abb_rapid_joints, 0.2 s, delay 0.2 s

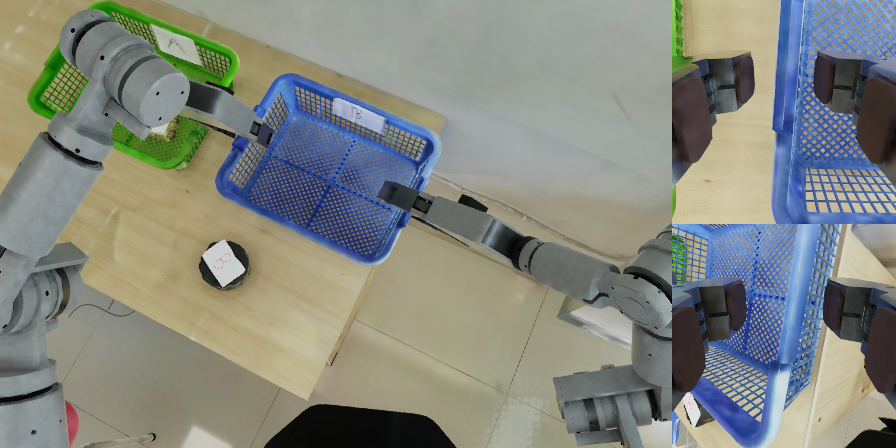R joints 163 -99 70 82 -143 105 65, 610 -16 799, 46 54 -71, -16 -73 -66, 71. L joints -20 81 -6 -41 -97 93 -18, 721 274 790, 25 -16 -96, -32 -94 7, 59. Camera 273 26 1712, 30 7 -95, 10 -99 -4
T_ROB_R: MoveAbsJ [162.6,-99.0,70.2,82.4,-142.5,104.9,65.0], vmax, fine, tool0;
T_ROB_R: g_MoveTo 70.9;
T_ROB_L: MoveAbsJ [-20.3,81.0,-5.8,-41.4,-96.9,93.5,-18.1], vmax, fine, tool0;
T_ROB_L: g_MoveTo 59.2;

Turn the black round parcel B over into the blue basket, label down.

T_ROB_R: MoveAbsJ [162.7,-98.5,70.9,82.9,-141.9,105.1,65.1], vmax, fine, tool0;
T_ROB_R: g_MoveTo 80.7;
T_ROB_L: MoveAbsJ [-21.2,80.1,-6.2,-42.8,-97.1,94.4,-18.9], vmax, fine, tool0;
T_ROB_L: g_MoveTo 75.7;
